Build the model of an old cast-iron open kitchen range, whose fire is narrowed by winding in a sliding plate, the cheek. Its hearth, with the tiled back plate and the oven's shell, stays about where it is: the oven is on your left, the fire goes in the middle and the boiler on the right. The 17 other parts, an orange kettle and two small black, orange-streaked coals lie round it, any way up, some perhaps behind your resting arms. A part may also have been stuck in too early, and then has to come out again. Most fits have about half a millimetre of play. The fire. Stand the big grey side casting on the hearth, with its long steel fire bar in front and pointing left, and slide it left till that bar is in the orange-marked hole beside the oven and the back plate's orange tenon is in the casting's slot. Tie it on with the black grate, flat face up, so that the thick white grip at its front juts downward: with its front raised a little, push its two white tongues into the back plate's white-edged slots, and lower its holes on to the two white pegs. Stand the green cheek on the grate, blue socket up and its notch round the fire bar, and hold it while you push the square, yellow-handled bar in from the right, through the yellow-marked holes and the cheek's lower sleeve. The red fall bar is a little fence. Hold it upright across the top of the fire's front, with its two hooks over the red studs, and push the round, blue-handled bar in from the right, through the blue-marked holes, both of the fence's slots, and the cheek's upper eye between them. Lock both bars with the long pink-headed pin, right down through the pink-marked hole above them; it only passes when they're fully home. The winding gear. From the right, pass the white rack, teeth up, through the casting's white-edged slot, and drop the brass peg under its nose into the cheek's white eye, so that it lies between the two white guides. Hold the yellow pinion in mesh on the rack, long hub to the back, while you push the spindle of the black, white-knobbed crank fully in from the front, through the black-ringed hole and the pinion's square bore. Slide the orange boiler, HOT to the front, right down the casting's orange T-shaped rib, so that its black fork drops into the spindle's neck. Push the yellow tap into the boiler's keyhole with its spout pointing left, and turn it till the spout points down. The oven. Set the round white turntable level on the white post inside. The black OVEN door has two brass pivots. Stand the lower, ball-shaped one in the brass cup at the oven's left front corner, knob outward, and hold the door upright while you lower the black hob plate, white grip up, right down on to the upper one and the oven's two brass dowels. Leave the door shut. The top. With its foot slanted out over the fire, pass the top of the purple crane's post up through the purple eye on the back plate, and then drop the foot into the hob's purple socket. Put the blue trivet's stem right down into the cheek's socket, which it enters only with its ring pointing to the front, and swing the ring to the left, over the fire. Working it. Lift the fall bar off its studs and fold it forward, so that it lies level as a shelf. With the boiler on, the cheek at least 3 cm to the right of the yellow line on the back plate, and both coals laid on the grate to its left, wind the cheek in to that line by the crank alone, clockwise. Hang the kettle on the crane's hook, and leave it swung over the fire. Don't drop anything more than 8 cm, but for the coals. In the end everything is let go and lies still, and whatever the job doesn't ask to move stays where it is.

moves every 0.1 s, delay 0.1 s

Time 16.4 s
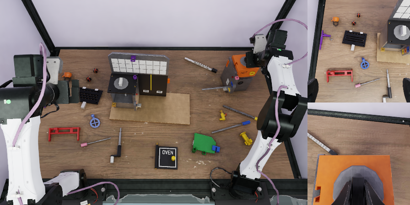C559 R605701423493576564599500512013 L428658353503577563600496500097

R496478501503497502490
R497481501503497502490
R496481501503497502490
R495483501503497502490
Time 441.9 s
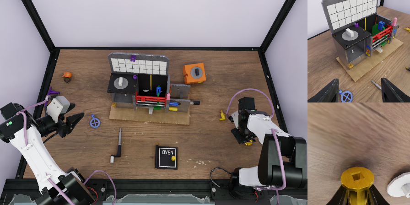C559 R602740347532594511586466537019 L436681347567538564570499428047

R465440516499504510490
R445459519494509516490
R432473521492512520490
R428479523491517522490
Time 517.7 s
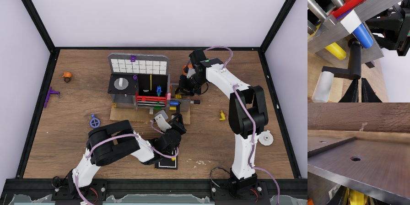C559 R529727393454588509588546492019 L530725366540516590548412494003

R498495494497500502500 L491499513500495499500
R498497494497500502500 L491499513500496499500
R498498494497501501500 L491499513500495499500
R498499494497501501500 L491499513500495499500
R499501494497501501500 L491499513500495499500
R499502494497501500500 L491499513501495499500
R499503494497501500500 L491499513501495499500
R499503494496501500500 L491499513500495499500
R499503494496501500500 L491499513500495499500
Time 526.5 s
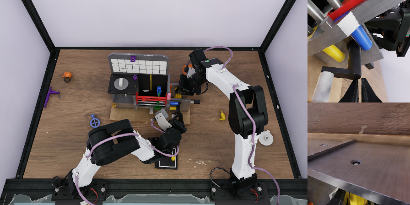C559 R529727394454588511588546491019 L530724367541515590548412494003

R499482503505499502500 L492494510502496498500
R499482503505499502500 L492494510502495498500
R499482504505499502500 L492494510502496498500
R500488502503499501500 L492494510502496498500
R501494501501500501500 L492494510502495498500
R501498500500500500500 L492494510502495498500
R502498500 L492494510502495498500
R502500500500500500514 L492494510502496498500
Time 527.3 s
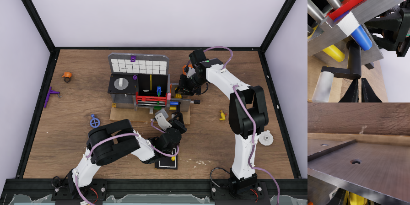C559 R529727394454588511588547491019 L530724367541515590548412494003

R501502500500500500505 L492494510502496498500
R502502500 L493494509502496498500
R503507502501500499495 L492494509501496498500
R502508501 L492494509501496498500
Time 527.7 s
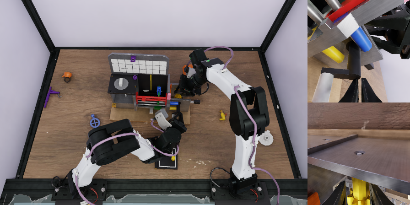C559 R529725392454588510588547491025 L530724367541515590547412494003

R502508500 L492495509502495498500
R502508500 L492495509502495498500
R502508501 L492495509501496498500
R502509502 L492494509501496498500
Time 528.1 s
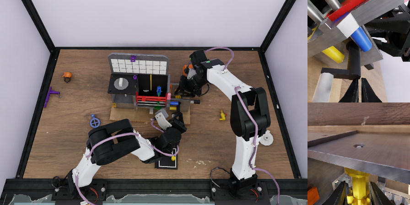C559 R529725390453588509588547491025 L530724367541515590547412494003

R502509503 L492495509501496498500
R502509503 L492495509501495498500
R502509503 L492494509502496498500
R502509503 L492495509501496498500
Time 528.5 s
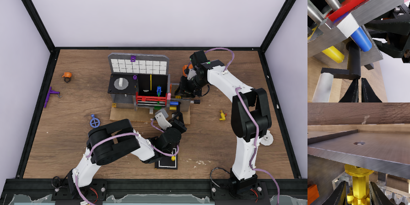C559 R529725390453588510587548492025 L530724367541515590547412494003

R502509503 L492495509501495498500
R502509503 L492495509501495498500
R502508503 L492495509501496498500
R502507503 L492495509501496498500
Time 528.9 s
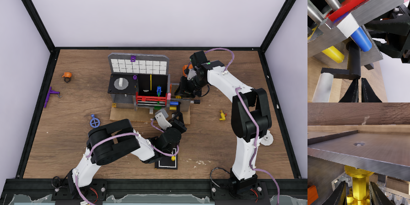C559 R529725390453587511587548492025 L530724367541515590547412494003

R502506502 L492494509502495498500
R502506502 L492495509501496498500
R502506502 L492494509501496498500
R502506502 L492495509501496498500
R502506502 L492495509501496498500
R502506502 L492495509501495498500
R502506502 L492495509501496498500
R502506502 L492495509501496498500
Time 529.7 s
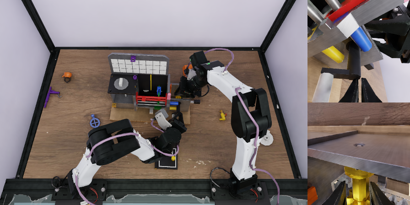C559 R529726390453588511587548493025 L530724367541515590547412494003

R502505502 L492495509501496498500
R502505502 L492495509501496498500
R502504501 L492495509501496498500
R502503501 L492495509501495498500
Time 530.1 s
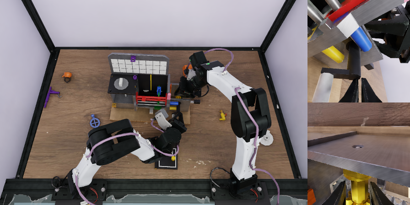C559 R529726391454588511588547493025 L530724367541515590547412494003

R502503501 L492495509501496498500
R502503501 L492495509501496498500
R502503500 L492494509502495498500
R502503500 L492495509501496498500
R502503501 L492495509501496498500
R502502500 L492494509501495498500
R502502500 L492495509501495498500
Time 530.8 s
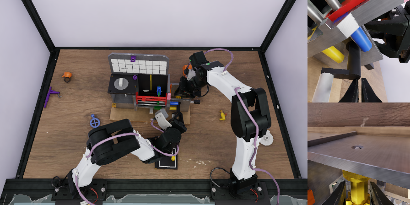C559 R529726391454588511588547493025 L530724367541515590547412494003

R503500502500501499505 L498498501501499499500
R503497504502502499505 L504501494500503500500
R505493501501500499500 L498502489499502500500
R507489497500499500500 L491503484499500501500
R513473495 L484500466498501504500
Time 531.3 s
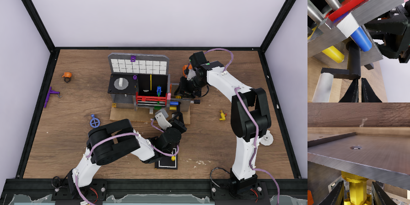C559 R529727391454588511588547492029 L530724367541515590547412494003

R519458493499499502500 L477496449498502507500
R529451498508498498500 L466485452497506515500
R539448504516498494500 L463472465497511519500
R539453515528496490500 L456470480496512523500
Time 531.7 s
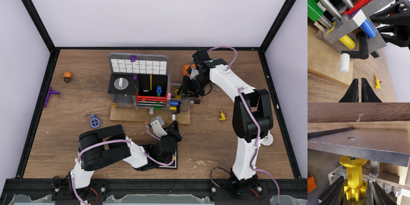C559 R533721389456589510589545493029 L523723356542521588555417493003

R537463522534496487500 L455479483495514527500
R534478528537496484509 L457494480494516531500
R534483536540497483509 L458505476492517533500
R533487541541499483506 L460505476492517533500
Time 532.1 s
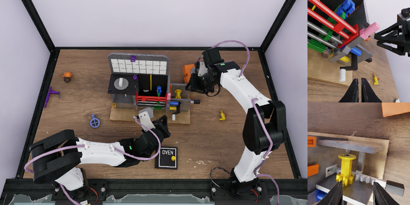C559 R541714391464588531593536508035 L511708354545528585566426489003

R533486544541501484500 L461501476493517532500
R531486544540502485500 L460501476493517531500
R530486544539503486500 L460498476493517530500
R529488541537504487500 L458495476493518530500
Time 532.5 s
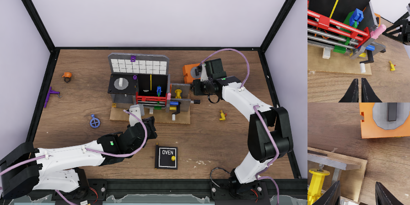C559 R548720397475581554597518518037 L499703351546543578581444483003

R529488538536505488500 L456494474492518530500
R523482544533505491500 L451494473492519531500
R517478551529504493500 L448494471492520532500
R510478553523503496500 L443494472493521530500
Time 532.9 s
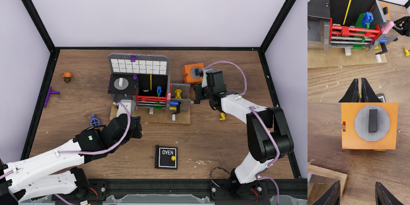C559 R553725402484568571598503519037 L486696347543556571590463475003

R508486547516503497500 L441493472494523528500
R506482538513503499500 L445501475496523522500
R505475532513503501500 L454507477498524516500
R506473525512502501500 L468510481500524510500
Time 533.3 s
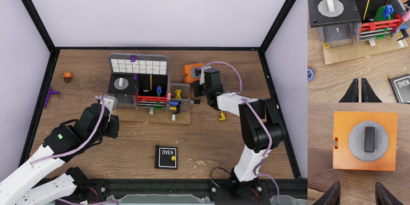C559 R553728410485563576598500519037 L466690345536566566592483466003

R507475521510502500500 L479508486502524505500
R508477519509502500500 L489507489504525501500
R508479519508503500500 L495507491505525499500
R508479518508503500500 L499502492506525497500
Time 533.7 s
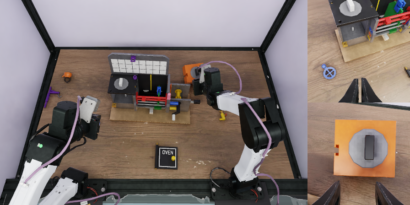C559 R553727411485561578598500519037 L452689344538564567590491458003

R508479518508503500500 L501495492509526496500
R508479518508503500500 L501492493510525495500
R508479518508503500500 L502491494510525494500
R508479518508503500500 L504488495511525492500
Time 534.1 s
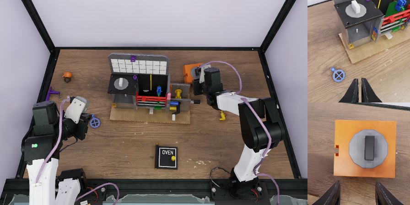C559 R553727412485561578598500519037 L444689345544560567586493449003

R508479518508503500500 L504485495513524491500
R508479518508503500500 L504482496514522490500
R507481515507502500500 L503480496516520490500
R506487510505501500500 L505479496516517490500
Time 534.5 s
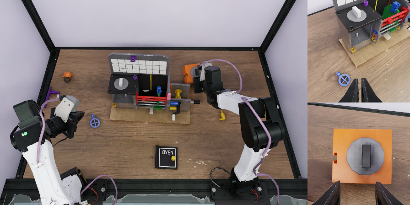C559 R554724414486558580598499518037 L437687347553554565579494439003

R503495504 L506479496515514490500
L509481495513512491500
L510481495512510492500
L511484496510508493500
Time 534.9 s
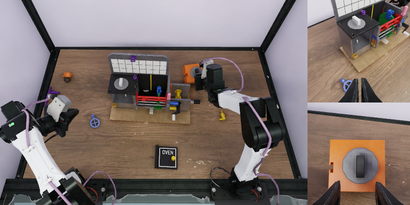C559 R555722416486555582599499517037 L434685348561546565574497433003

L511487497507506493500
L512489497505505493500
L512489497504504493500
L511490497503503492500
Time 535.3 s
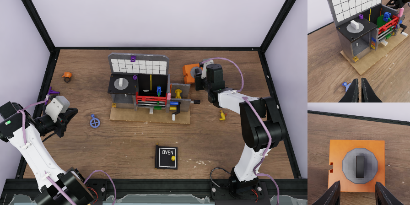C559 R555722416487555582599498517037 L433684348563544564571501430003

L511490497503503492500
L511490497503503492500
L511490498503503492500
L511490498502502492500
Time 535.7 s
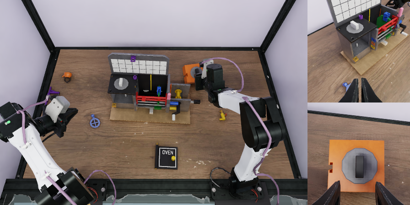C559 R555722416487555582598498517037 L433683347563544564571502430003

L511490498502502492500
L511490498502502492500
L511490498502502492500
L511490498502502492500
L511490498502502492500
L511490498502502492500
L511490498502502492500
L510491498502502492500
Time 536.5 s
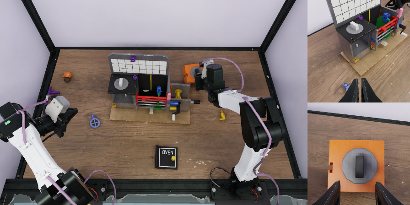C559 R555722416487555582598498517037 L434683347563543565571502429003

L508493497501501494500
L506496498501501495500
L505498498500501497500
L504499498
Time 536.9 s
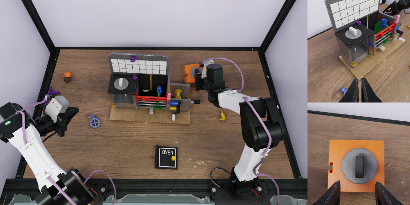C559 R555722416487555582598498517037 L435681347565539565571500429003

L504499498
L504499498
L503499499
L503499499
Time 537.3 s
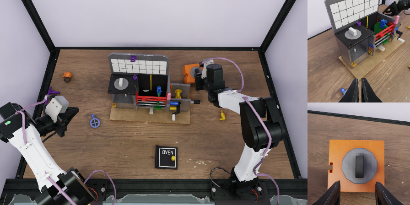C559 R555722416487555582598498517037 L435681347565539565571500429003

L503499499
L503499499
R499503504 L503499499
R499505508499501500500 L503499499
R498508514 L503500499
R498509517499501501500 L502500499
R498508516 L502500499
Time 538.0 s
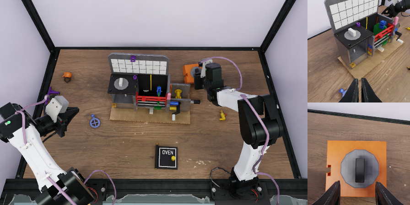C559 R554724419487556582598498517037 L435681347566538565571499429003

R499506511
R499504509
R498502508
R498502509
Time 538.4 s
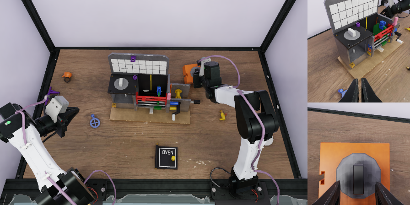C559 R554727422487557581599498517037 L435681347566538565570498429003

R498502509
R498502508
R498501509
R499500507
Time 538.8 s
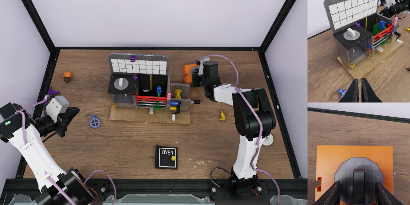C559 R554728425487557581599498517038 L436681347566538564570498429003

R499501504
hold
hold
hold
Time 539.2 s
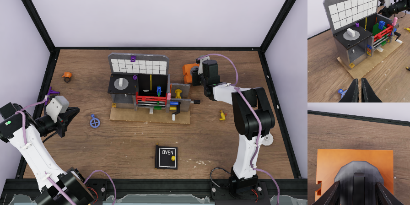C559 R553728426487556582599498517038 L436681347566538564570498429003

hold
hold
hold
hold
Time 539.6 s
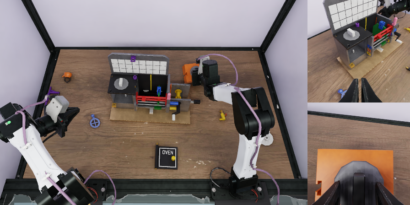C559 R553728426487556582599498517038 L436681347566538564570498429003

hold
hold
hold
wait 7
R500501500499500500462
